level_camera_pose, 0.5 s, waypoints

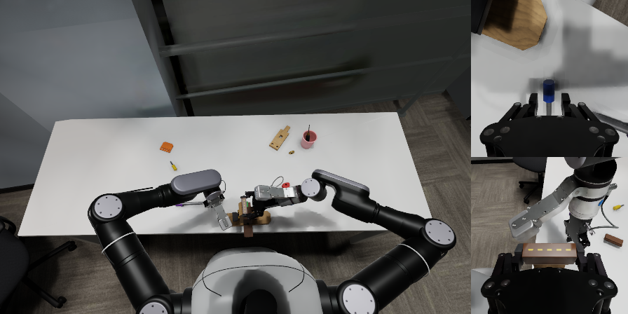R 15 929 246, -85 52 -5, -7 -1 100, 58. L -113 1109 306, -1 100 2, -90 0 -44, 27. Camera 1159, -2 90 43, 100 2 0
R504732311415552495493499600058 L472777327499600502410500456027

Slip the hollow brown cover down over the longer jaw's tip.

R505735312416553494493500600017 L472777326499600502410500456028
